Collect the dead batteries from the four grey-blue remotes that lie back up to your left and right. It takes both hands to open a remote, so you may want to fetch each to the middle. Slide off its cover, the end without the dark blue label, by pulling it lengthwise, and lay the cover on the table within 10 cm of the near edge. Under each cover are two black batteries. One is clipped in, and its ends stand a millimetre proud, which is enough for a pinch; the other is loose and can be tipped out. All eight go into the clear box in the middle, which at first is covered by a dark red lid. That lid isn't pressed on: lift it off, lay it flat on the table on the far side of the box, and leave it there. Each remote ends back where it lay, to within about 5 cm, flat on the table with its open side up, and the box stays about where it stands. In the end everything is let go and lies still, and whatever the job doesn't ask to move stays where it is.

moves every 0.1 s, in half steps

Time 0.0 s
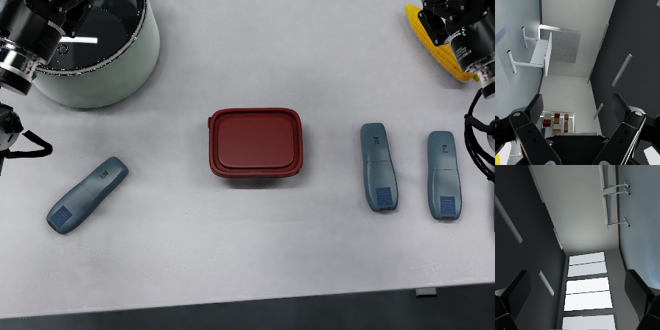C572 R562649378464488593522403497088e587634260 L443643377537487592482402494088e413629260

R495502491498500500460 L503502492498500500460
R492504483494500499460 L506504487496500501460
R487512462488500498460 L510508469490498501460
R483516447482502496460 L514512453484496502460
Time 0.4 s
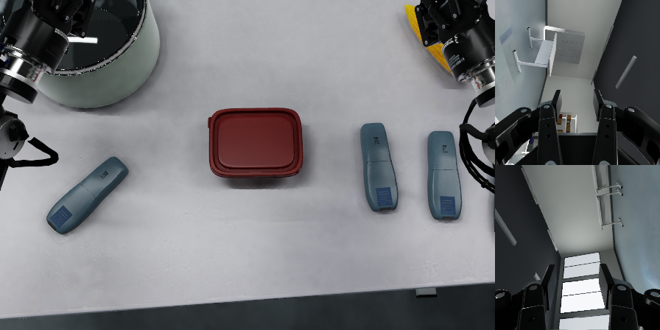C572 R558650373464495593522402503037e593635255 L446645373537493593483402499037e408628256

R478520437480500495460 L521516442482498502460
R476518432480500495470 L520514440484498502470
R476520432480500495488 L522516440482496502488
R474522436480500495500 L521518442481496504500
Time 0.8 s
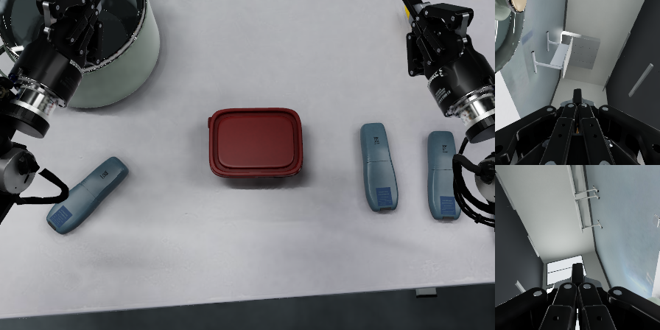C572 R552654360465509593519403517000e602634246 L451649361534506594484402512000e400627249

R474528438478502495500 L524520441481498504500
R472530438478500495500 L524524441480498501500
R483518462488500498500 L515516464488498500500
R486526466488500496500 L514522466488498502500
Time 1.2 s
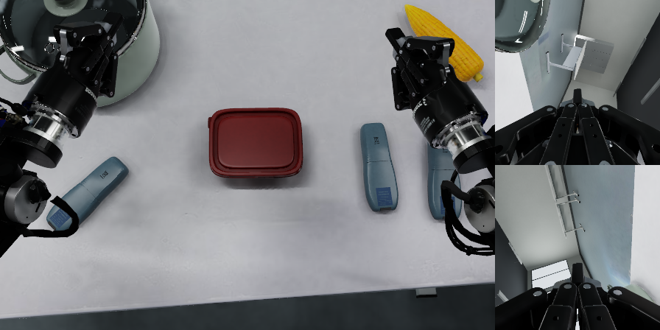C572 R547659351466521591516405528000e606634242 L456652352533517593484404523000e397626245

R479540457482500496500 L515534458483498504500
R472546448478500497500 L525540449482498502500
R474550452480500497500 L520546454482496502500
R475554457480500495500 L522552456480498501500
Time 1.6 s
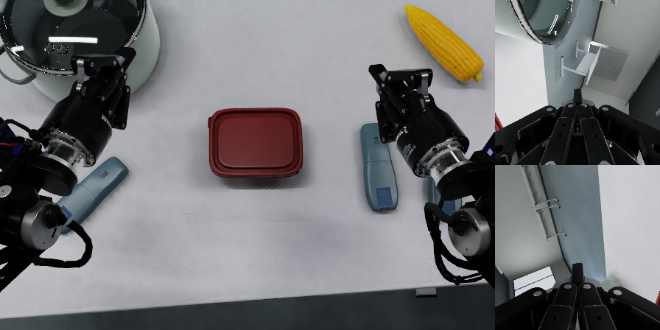C572 R542669341467535588514410541000e606634240 L459661343530529591485407535000e396627243

R475558459480500495500 L526554457480500501500
R479534473488500498500 L522534473488500500500
R479536473488500498500 L521538475488498500500e511522495
R476548465484500498500 L524550467486498500500e515526494
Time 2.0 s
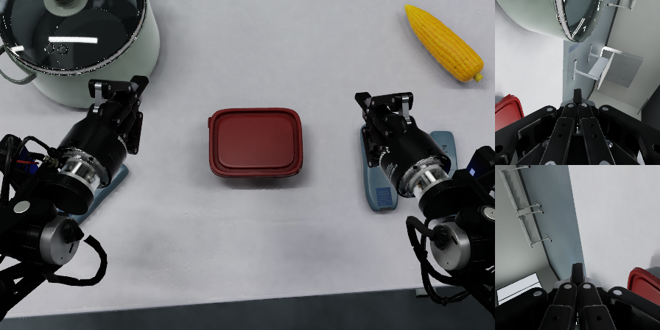C572 R539678335469545583512415551000e605636240 L462670337528539588486411544000e398629243

R471558458480500497500 L529556461482498498500
R479538473486500498500 L519538474488500500500
R477536473488500500500e485522494 L522538473488500500500
R478548465484500498500e481526492 L523550465484498500500
